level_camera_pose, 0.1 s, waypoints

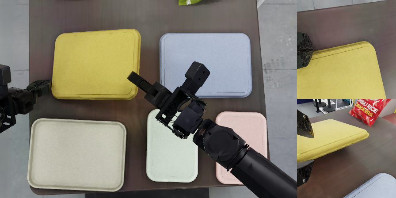R -30 884 150, -51 71 48, 62 69 -38, 46. L -326 997 158, 35 79 50, 93 -24 -26, 0. Camera 851, 1 99 10, 100 -1 0
R493721287449571548562569462046 L419749290535579550593476474000

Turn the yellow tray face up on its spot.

R479701285438568539564573475044 L422749289538578549592472473003
